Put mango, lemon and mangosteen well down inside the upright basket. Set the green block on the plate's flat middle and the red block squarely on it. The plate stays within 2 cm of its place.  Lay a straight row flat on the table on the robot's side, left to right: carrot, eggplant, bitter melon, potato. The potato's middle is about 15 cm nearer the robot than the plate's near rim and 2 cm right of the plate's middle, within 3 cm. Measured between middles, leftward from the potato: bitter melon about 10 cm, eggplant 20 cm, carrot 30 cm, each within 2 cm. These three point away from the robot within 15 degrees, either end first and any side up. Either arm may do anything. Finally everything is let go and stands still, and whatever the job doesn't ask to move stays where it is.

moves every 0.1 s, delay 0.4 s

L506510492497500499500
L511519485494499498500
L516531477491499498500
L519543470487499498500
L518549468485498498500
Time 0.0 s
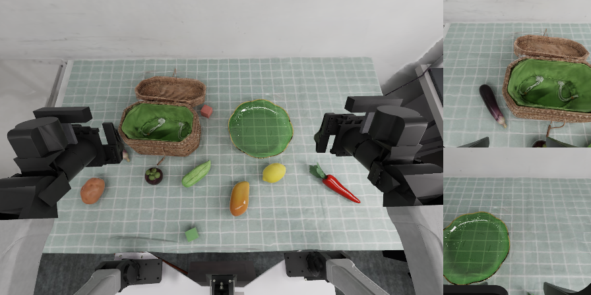C571 R576630303501565576600498501074 L423633295492567574600503507074

L511539475488497499500
L510537474488497499500
L512539472487498500500
L516545467486499500500
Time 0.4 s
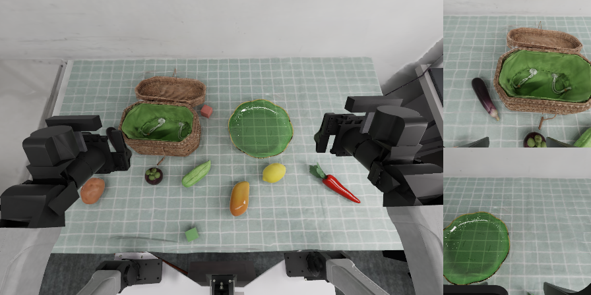C571 R576630303501565576600498501074 L428638291495570572600502505074

L511538473488499501500
L510539475489498501500
L509538477489498502500
L510541477489499502500
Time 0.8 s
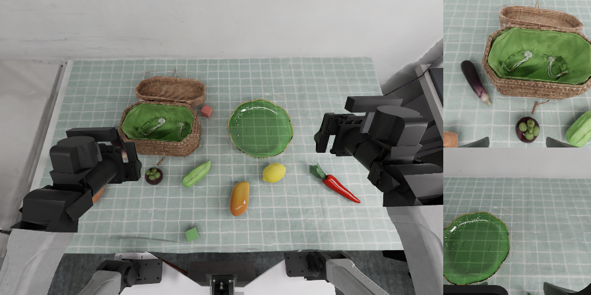C571 R576630303501565576600498501074 L433646284497575566600500505074

L507537481491499502500
L504532484492499502500
L501528490493499502500
L500526495494498502500
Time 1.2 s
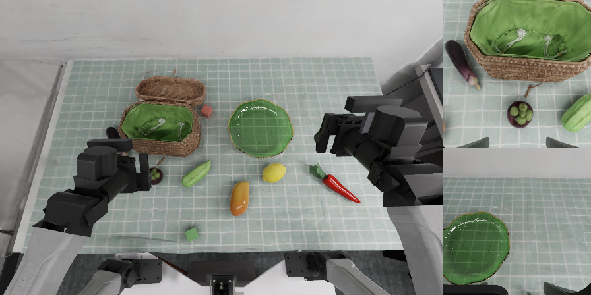C571 R576630303501565576600498501074 L438655278497581559600501503074

L499527496494498502500
L498529494493499503500
L498529493493499503500
L498527494493499502500
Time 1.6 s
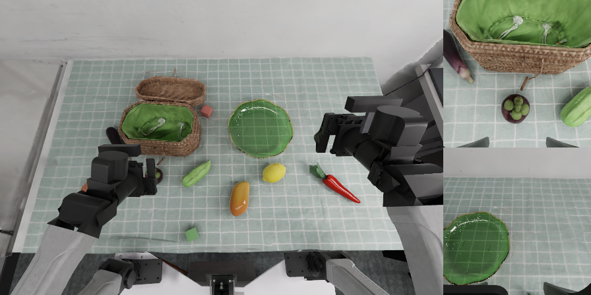C571 R576630303501565576600498501074 L440660277498582557600501503074

L497528494493499502500
L497526492493499502500
L497524490493499502500
L497521490493499502500
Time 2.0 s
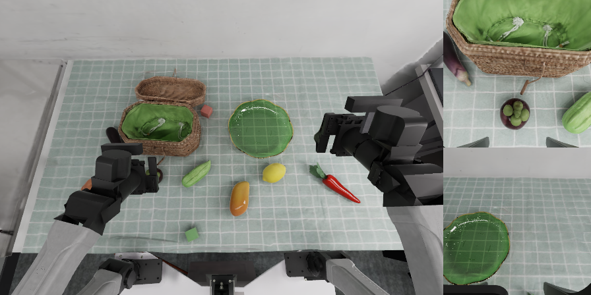C571 R576630303501565576600498501074 L440662278497582558600501504074

L497520490493499502500
L497520490493499502500
L497520490493499502500
L497516492494499502500
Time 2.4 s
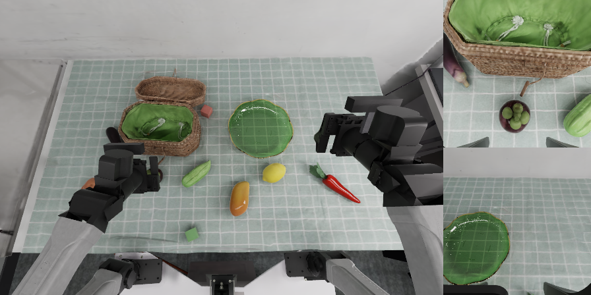C571 R576630303501565576600498501074 L440664279497582557600501504074

L498509495497500501500
L499503497
L499501498
hold
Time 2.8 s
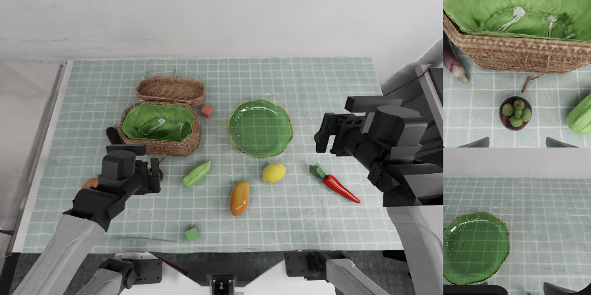C571 R576630303501565576600498501074 L440667278497584554600502504074

hold
L499512508
L499524515
L500533517
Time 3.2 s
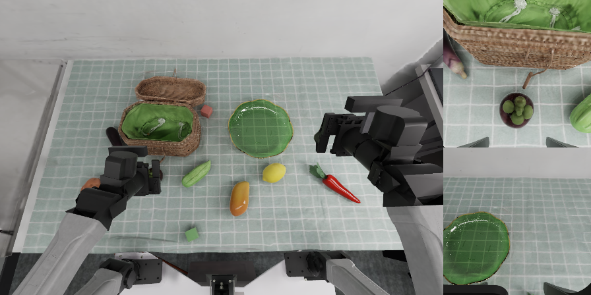C571 R576630303501565576600498501074 L440669277496585552600502504074

L498536514496501502500
L498528513497501501500
L498522511
L498513506
L499507502
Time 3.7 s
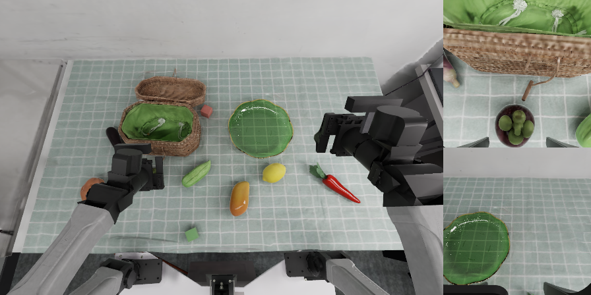C571 R576630303501565576600498501074 L440676282496584554600502505074

L500503500
L500502501
L500502501
hold
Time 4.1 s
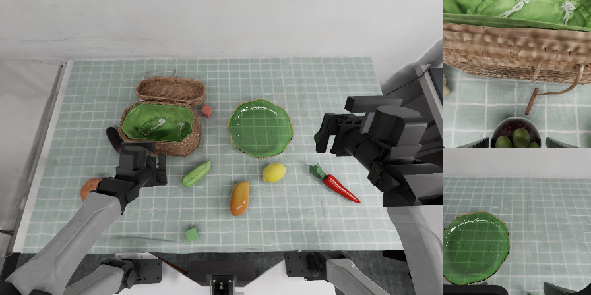C571 R576630303501565576600498501074 L440683285495585552600503505074

hold
hold
L501500500500501500460
L501500500500501500460
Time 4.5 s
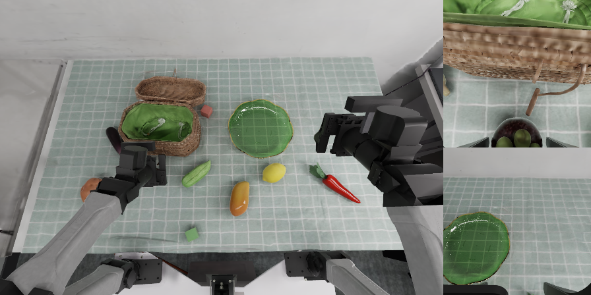C571 R576630303501565576600498501074 L440683285495585552600503505074

L500500500500500500460
L500500500500500500460
L500500500500500500460
L500500500500500500460
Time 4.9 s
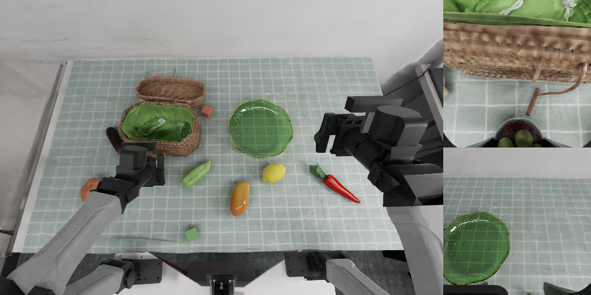C571 R576630303501565576600498501074 L440683285495585552600503504059

L502487507503500499490
L503474514506500498490
L496457508503500499490
L489441503500500500490
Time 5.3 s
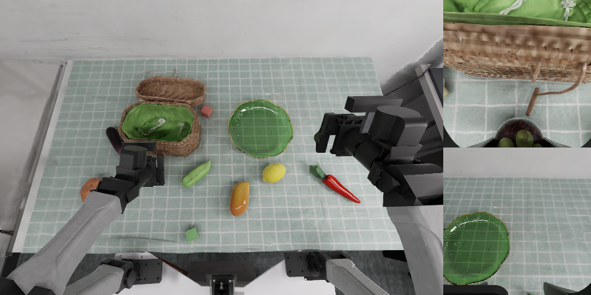C571 R576630303501565576600498501074 L440683285495585552600503503057

L492447508504500500490
L499461514508501499490
L502478509506501499490
L501484504504501499490
L501484505504500499490
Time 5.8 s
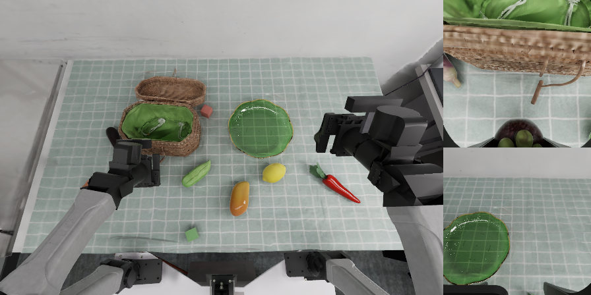C571 R576630303501565576600498501074 L437676283494588546600504504057

L501484505504500499490
L501485506505500499490
L501488506504500499490
L500494503
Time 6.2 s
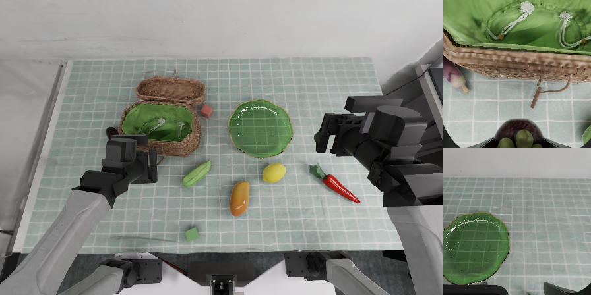C571 R576630303501565576600498501074 L437672284495587548600504503057

hold
hold
hold
hold
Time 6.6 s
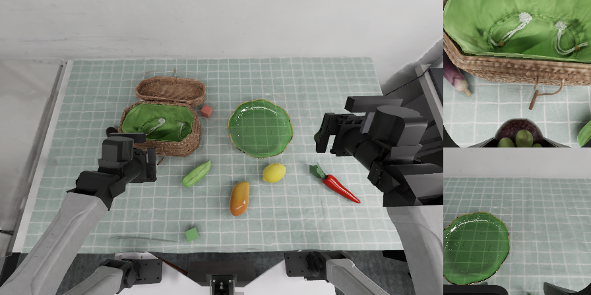C571 R576630303501565576600498501074 L437669286496585552600503503057

L500487500
L500473500
L501452505
L501438507504500499490
L501432511505499499490
L502432513504499500490
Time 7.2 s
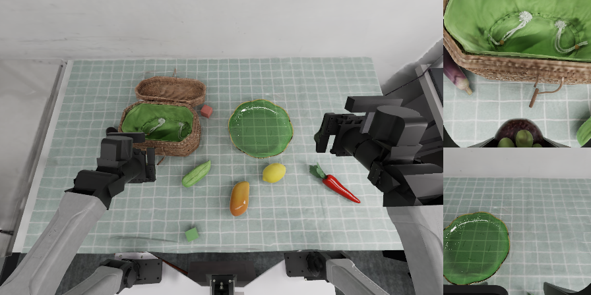C571 R576630303501565576600498501074 L437667285495587550600503503057

L504442525
L505455536500498501490
L506484543498497501490
L506505545498496501490
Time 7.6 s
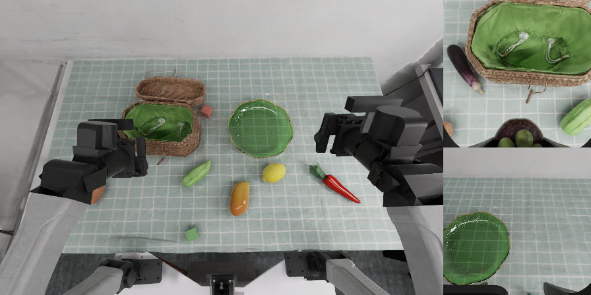C571 R576630303501565576600498501074 L437645286496586551600503504057

L505517544496496502490
L503516531496495502490
L502521529497495502490
L502524531499495502490
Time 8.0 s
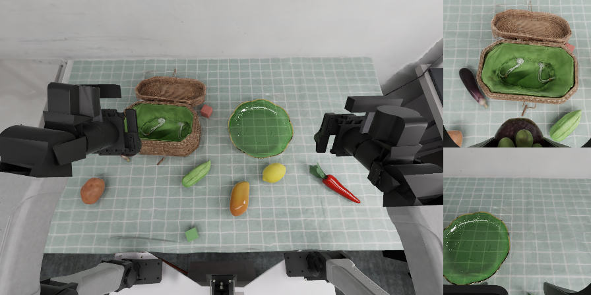C571 R576630303501565576600498501074 L439628297496584554600502504057

L503530538499495502490
L502527529498495501490
L502531526498495501490
L502532529499495501490
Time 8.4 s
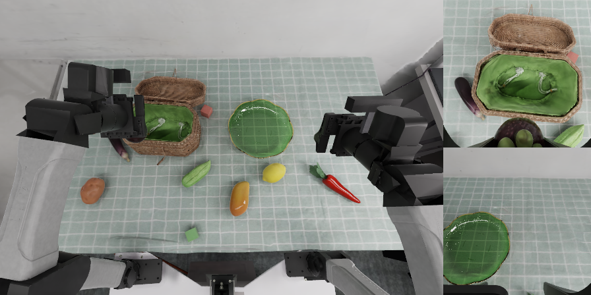C571 R576630303501565576600498501074 L440632307495585552600503505057

L502538533499494502490
L501536524497495502490
L501537522497495502490
L501537524499495502490
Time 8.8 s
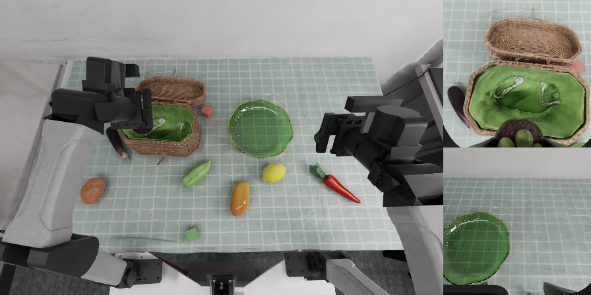C571 R576630303501565576600498501074 L441639316494585552600503507057

L502544527499495502490
L501541518497496502490
L500545515495496502490
L501548516496496502490
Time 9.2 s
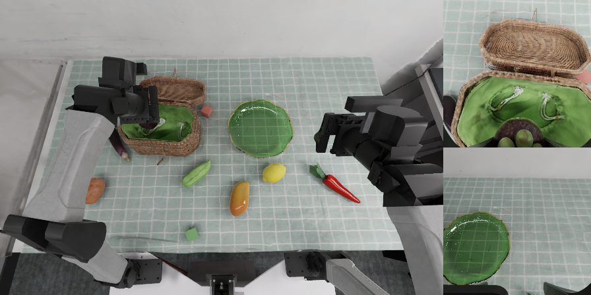C571 R576630303501565576600498501074 L442647324492585552600504509057

L501554518496495502490
L500550511494495502490
L499540502494496502490
L498528499495496502490
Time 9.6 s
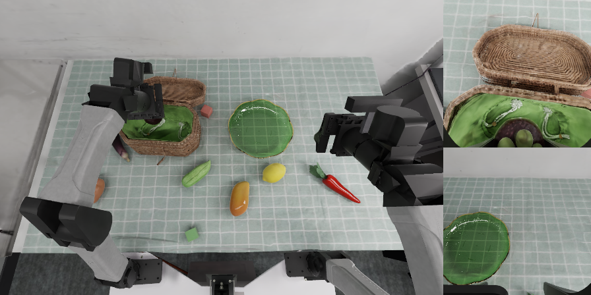C571 R576630303501565576600498501074 L442655331492584554599504510057

L498522498496497502490
L498522498496497502490
L498522498496497502490
L499522498496497502490
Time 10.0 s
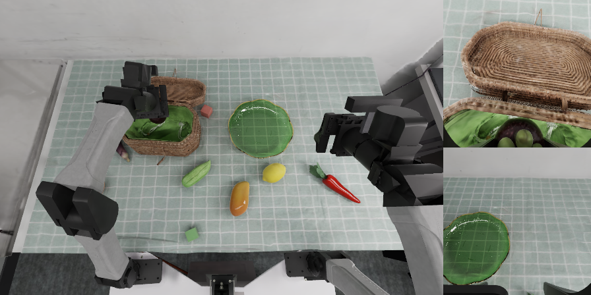C571 R576630303501565576600498501074 L443663336491584553599504511057

L499531497496498501490
L499535497496498501490
L499532496497499501490
L500519497
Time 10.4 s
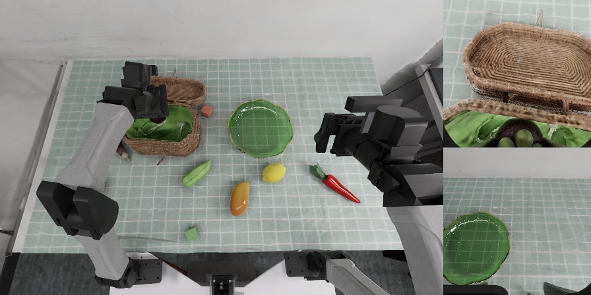C571 R576630303501565576600498501074 L442663336490584553599505512057

L500513498
L501511499
L501512499
L500513497
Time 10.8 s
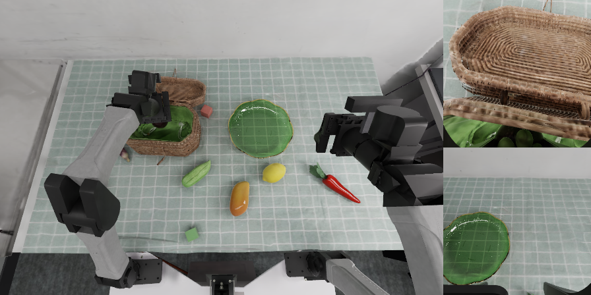C571 R576630303501565576600498501074 L442673335488585550599506514057

L500512498
L500512498
L501512498
L501510499
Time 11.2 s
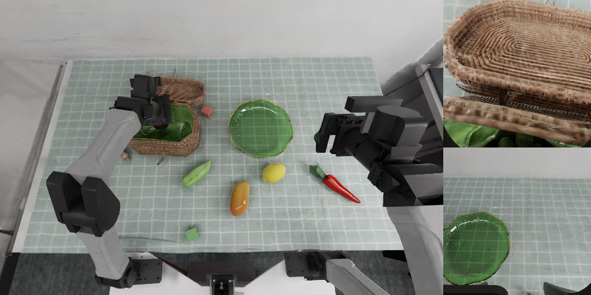C571 R576630303501565576600498501074 L442676335488585551599506514057

L500508498
L500506498
L501504499
L501504499
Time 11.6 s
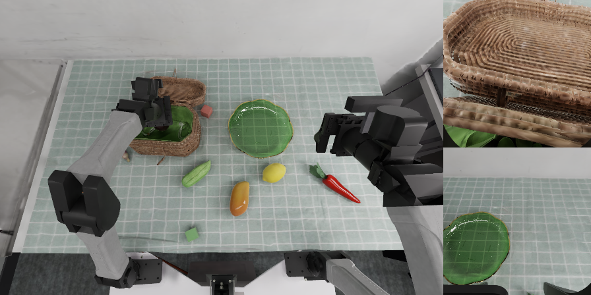C571 R576630303501565576600498501074 L442679335488585551599506514057

L501504499
L500504499
L500503499
L500503499
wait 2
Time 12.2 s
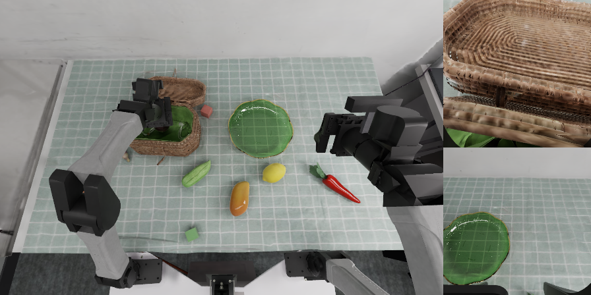C571 R576630303501565576600498501074 L442680335487585551599506514057

hold
hold
R509502492499500498500 L500500500500500500517
R517503483497500496500 L500499500500500500517
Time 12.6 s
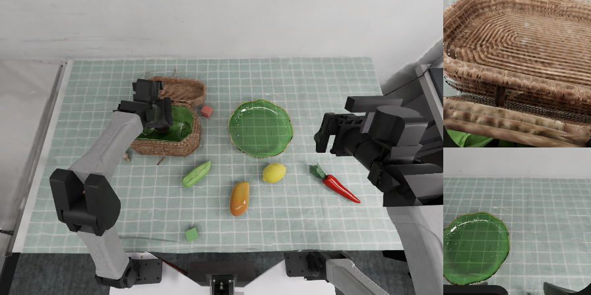C571 R576630303501565576600498501074 L442680335487585550599506514057

R525505473496500494500 L500499500500500500516
R531508467494500493500
R529512468493499493500
R528515468492499493500
R528516467492499494500
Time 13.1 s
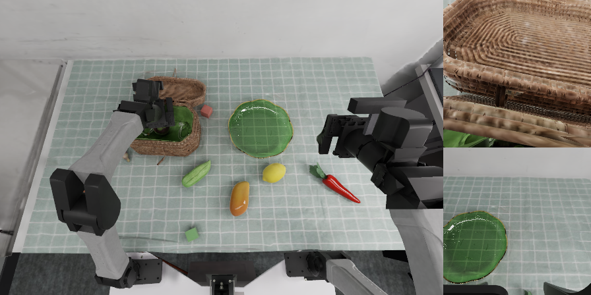C571 R579630301503565576600496500074 L442681335487586550599506514074

R528516467492500494500
R528514467492500495500 L502489503503500500500
R528515467491501495500 L503479506505501499500
R527515468491501496500 L504471508506501499500
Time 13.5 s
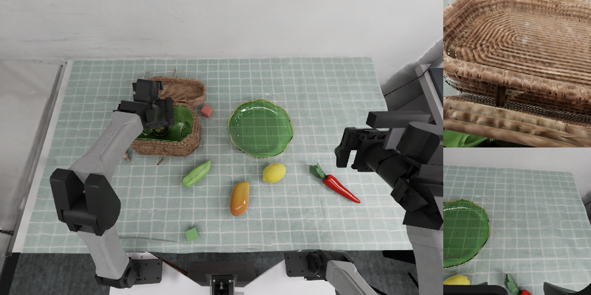C571 R589630291511568573599488496074 L442681335487586550599506514072

R526515468491502496500 L506457504507501499500
R526515468492502497500 L509443501508502499500
R526515467492503497500 L512430500509502498500
R516513477493500499500 L513433505511502498500
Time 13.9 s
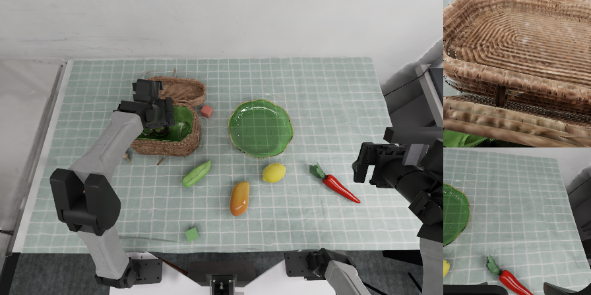C571 R600631281519571568598482492074 L442681335487586550599506514072

R515513478493500499500 L516430503513503497500
R518513476493502500500 L517432495511504498500
R523514470492505500500 L519431487509505498500
R516513477493502501500 L516438494510504498500
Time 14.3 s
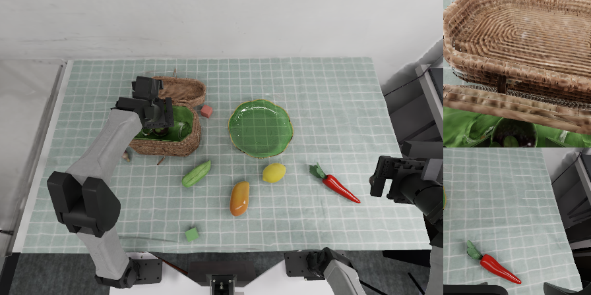C571 R610633272527574562596477486074 L442675332487587547599507513072

R517513477494502501500 L521444490510506498500
R520514474493503501500 L525451482507508499500
R524515470492505502500 L529456475505511500500
R514515480493502503500 L535460475507514500500
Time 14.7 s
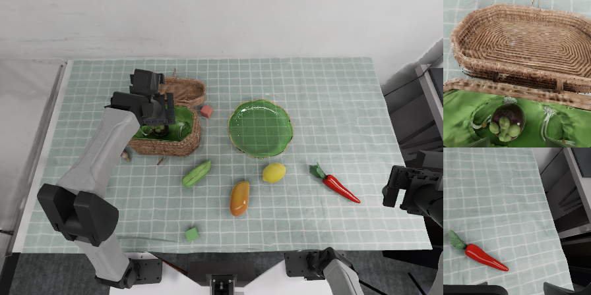C571 R618634264533576556595474480074 L447664329489586550599507510072

R506513491495499503500 L537464476508515499500
R499510498497497503500 L538471474507517500500
R498510498498498503500 L528477482506513500500
R498510498498498504500 L529481482506514500500
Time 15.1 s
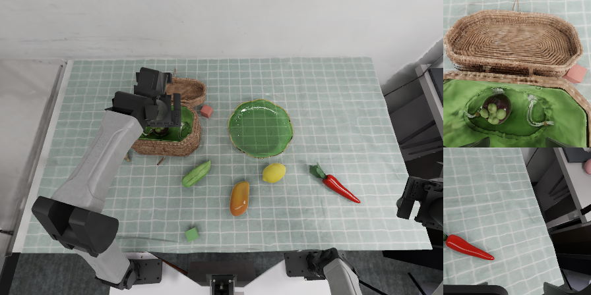C571 R626634256538578550592471474074 L454657324493585551600507503072

R498510498498499504500 L531481480506515500500
R498510499498499503500 L537480476507517500500
R498508499498499503500 L530478481507515499500
R499505499 L528479481507514499500
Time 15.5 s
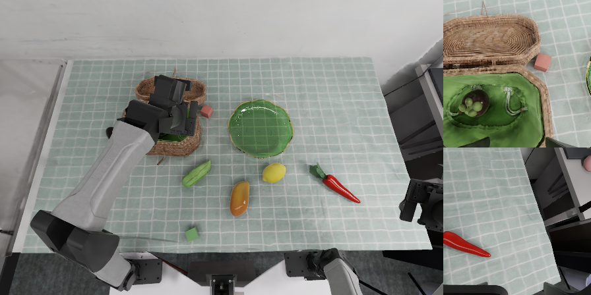C571 R627635255538579549592471475074 L466653318499584554599508489072

R500502500 L530481480506515499500
L535483477506517499500
L530483481506515499500
L529484480506515499500
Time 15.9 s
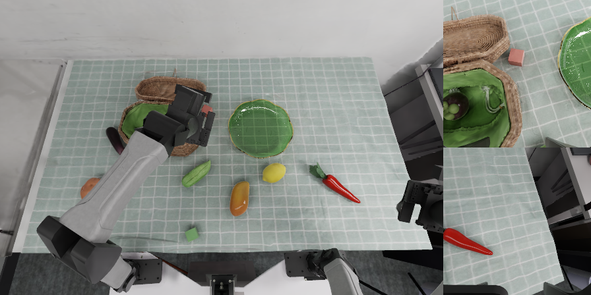C571 R626637255535580548593473477074 L477654312506583555596509475072

L531484480506515498500
L536485477506517498500
L530484480505515498500
L529486480505515498500
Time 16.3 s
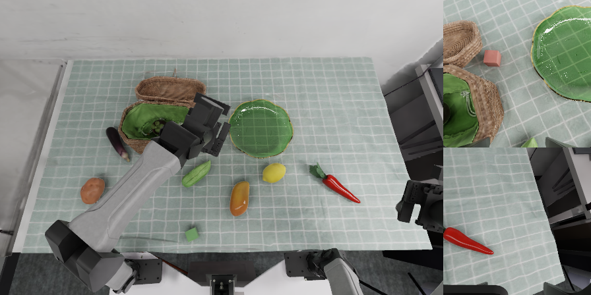C571 R626637255535581548594473477074 L487655307513582556592511462072

L532488480505515498500
L538490476505517498500
L531491480504515498500
L530495480504514499500
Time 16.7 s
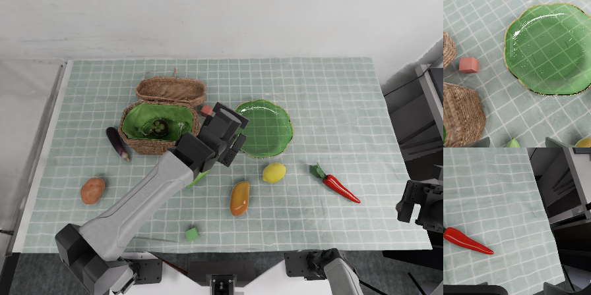C571 R626637255535581547594473477074 L497656302520581556586513450072

L532499480504515499500
L537503477504516500500
L530504480502514501500
L529509481501513501500
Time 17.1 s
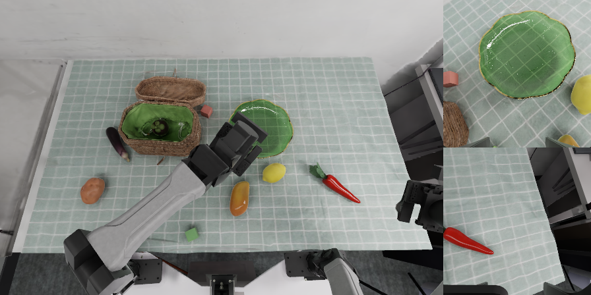C571 R626637255535581547594473477074 L508655297528578556579514440072

L533507483503513500500
L540506480504515499500
L533503482503513499500
L533501483503513499500
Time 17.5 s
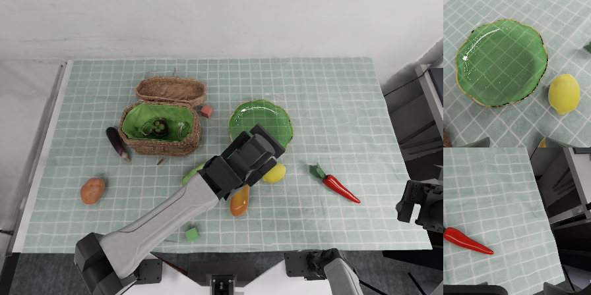C571 R626637255535581547594473477074 L518657291535576554571516431072

L533498487504512497500
L536496488504512496500
L534494487504512496500
L529491490503510496500
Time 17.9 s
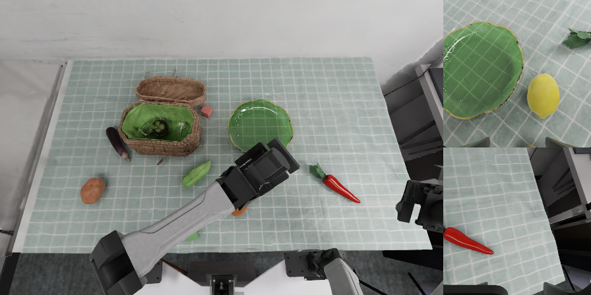C571 R626637255535581547594473477074 L527663286540576551562518424072

L523491496503508496500
L519492501503506496500
L516494503502505496500
L515494503502504496500
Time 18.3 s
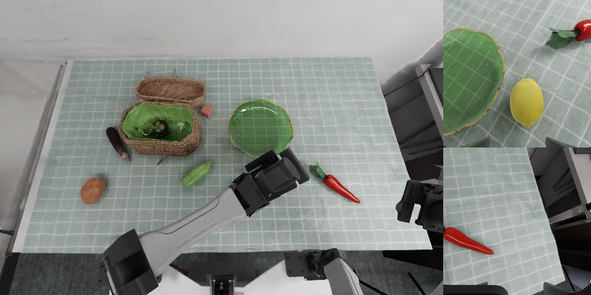C571 R626637255535581547594473477074 L535667282544576549555520419072

L515493503502504496500
L514492503502504496500
L514493503502504497500
L513491503502504496500
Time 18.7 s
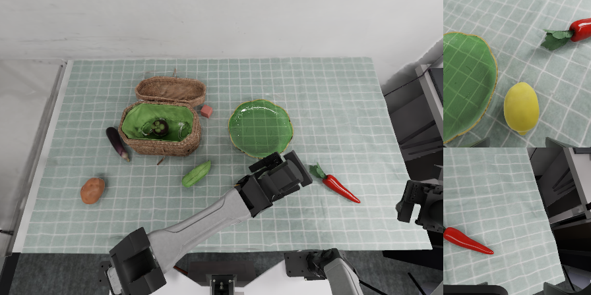C571 R626637255535581547594473477074 L537669282545575548553521418072

L512489503502504496500
L511486502502503496500
L510487501501503497500
L510486501501503497500
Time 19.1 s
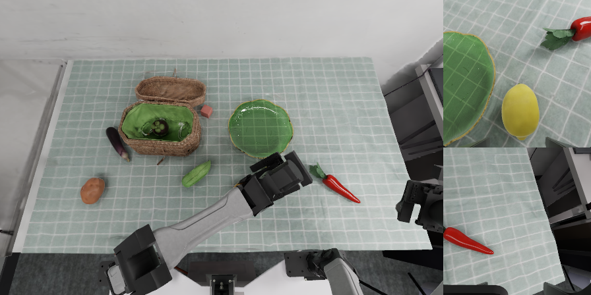C571 R626637255535581547594473477074 L538672283545575548553521418072

L510486501501503496500
L507489500501503497500
L503493499
L503494500
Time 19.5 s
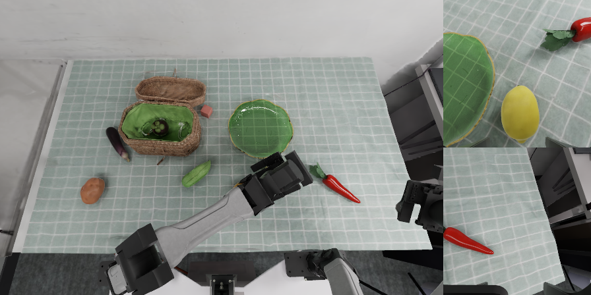C571 R626637255535581547594473477074 L539672284546575548553521418072

L502494500
L501495500
L500497500
L500497500
